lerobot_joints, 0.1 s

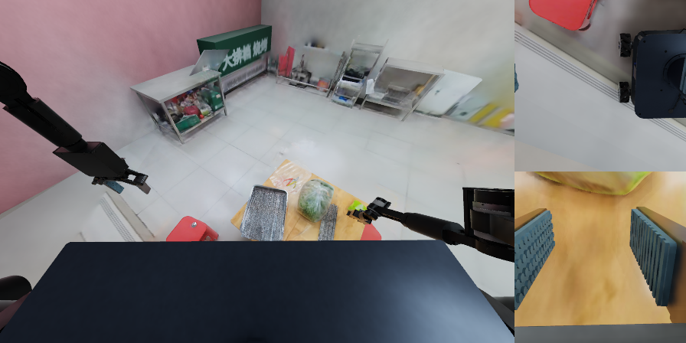R joints -53 48 -39 43 26 77, 466 -680 49, 28 -37 -89, -63 -77 12, 44. L joints -22 8 -111 79 -110 151, 367 423 596, -1 0 -100, -3 -100 0, 84. Torso joints 351. Base. Camera 110 -1 1035, 61 0 -79, -1 -100 0
{"right_j1.pos": -53.4, "right_j2.pos": 48.1, "right_j3.pos": -39.0, "right_j4.pos": 42.7, "right_j5.pos": 26.4, "right_j6.pos": 77.1, "right_grip.pos": 52, "left_j1.pos": -22.1, "left_j2.pos": 7.6, "left_j3.pos": -111.4, "left_j4.pos": 78.6, "left_j5.pos": -109.6, "left_j6.pos": 150.6, "left_grip.pos": 100, "t1.pos": 351.0, "forward.pos": 0.0, "left.pos": 0.0, "turn_left.pos": 0.0}

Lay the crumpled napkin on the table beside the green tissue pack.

{"right_j1.pos": -53.4, "right_j2.pos": 39.7, "right_j3.pos": -54.2, "right_j4.pos": 35.8, "right_j5.pos": 31.3, "right_j6.pos": 84.1, "right_grip.pos": 51, "left_j1.pos": -22.1, "left_j2.pos": 7.6, "left_j3.pos": -111.4, "left_j4.pos": 78.6, "left_j5.pos": -109.6, "left_j6.pos": 150.6, "left_grip.pos": 100, "t1.pos": 351.0, "forward.pos": 0.0, "left.pos": 0.0, "turn_left.pos": 0.0}
